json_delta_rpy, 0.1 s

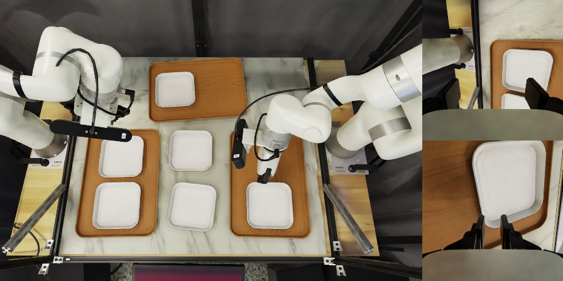R -139 -221 81, -42 7 -91, -90 15 42, 22. L -2 281 232, -1 42 -91, 2 -91 -42, 89. Camera -328 -59 954, 34 0 -94, 1 -100 0

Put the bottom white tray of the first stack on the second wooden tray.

{"right": {"position": {"x": -0.3, "y": 3.2, "z": 1.1}, "grip": 0.26}}
